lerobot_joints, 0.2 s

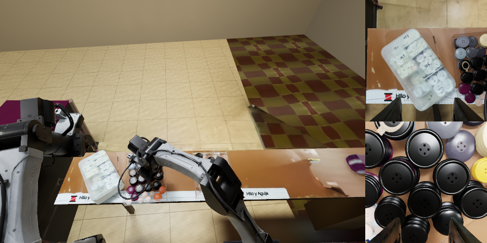R joints 53 129 112 -60 -1 -4, 290 121 69, 11 18 -98, 85 -53 -1, 42. L joints 14 78 98 -83 5 12, 279 327 305, 46 1 -89, 0 -100 -1, 43. Camera -53 -2 815, 65 -3 -76, -3 -100 1
{"right_j1.pos": 53.2, "right_j2.pos": 129.5, "right_j3.pos": 111.7, "right_j4.pos": -59.9, "right_j5.pos": -1.3, "right_j6.pos": -4.4, "right_grip.pos": 43, "left_j1.pos": 13.5, "left_j2.pos": 77.8, "left_j3.pos": 97.8, "left_j4.pos": -83.1, "left_j5.pos": 5.3, "left_j6.pos": 12.4, "left_grip.pos": 44}

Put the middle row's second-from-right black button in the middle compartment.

{"right_j1.pos": 53.2, "right_j2.pos": 129.7, "right_j3.pos": 110.1, "right_j4.pos": -57.3, "right_j5.pos": -1.4, "right_j6.pos": -4.4, "right_grip.pos": 43, "left_j1.pos": 13.5, "left_j2.pos": 77.8, "left_j3.pos": 97.8, "left_j4.pos": -83.1, "left_j5.pos": 5.3, "left_j6.pos": 12.4, "left_grip.pos": 43}
